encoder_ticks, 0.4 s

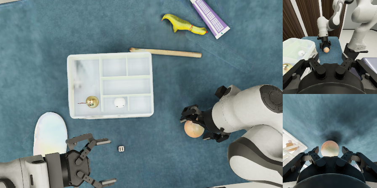R joints -81 46 65 -154 -45 149 22, 340 -159 31, -17 41 -90, -66 -72 -20, 85. L joints -22 -31 32 -171 -61 120 91, 289 87 237, 4 -90 -42, -100 -5 0, 85. Camera 375 2 998, 9 -1 -100, -10 -99 0
1125,2574,2790,293,1533,3746,2296,85,1796,1695,2412,99,1355,3415,3088,85

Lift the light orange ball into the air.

1125,2573,2790,292,1533,3746,2296,45,1796,1695,2412,99,1355,3415,3088,85
